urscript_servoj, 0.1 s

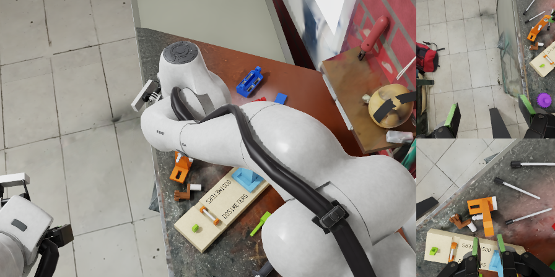R joints 18 24 -1 -105 1 130 -35, 618 -37 160, 2 1 -100, 80 -60 1, 29. L joints 5 -63 6 -160 0 126 11, 350 283 401, 48 -3 -88, -1 -100 3, 88. Camera 2 62 1208, 50 -13 -86, -25 -97 0
servoj([0.3138, 0.4120, -0.0155, -1.8315, 0.0175, 2.2624, -0.6152]) # right
rq_move(170) # right
servoj([0.0822, -1.0912, 0.1127, -2.7857, -0.0048, 2.1930, 0.1850]) # left
rq_move(0) # left

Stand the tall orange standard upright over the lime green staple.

servoj([0.3161, 0.4374, -0.0134, -1.8022, 0.0118, 2.2540, -0.6213]) # right
rq_move(168) # right
